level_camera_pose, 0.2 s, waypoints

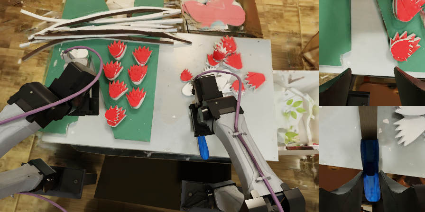R 138 770 137, -4 99 11, 99 3 13, 25. L -232 696 207, -3 90 44, 100 4 -2, 67. Camera 840, 0 96 28, 100 0 0
R535693284496599511599503513025 L442674302497590544600504498067

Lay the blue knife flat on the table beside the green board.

R527690289498599515600500509019 L442674302497590544600504499068
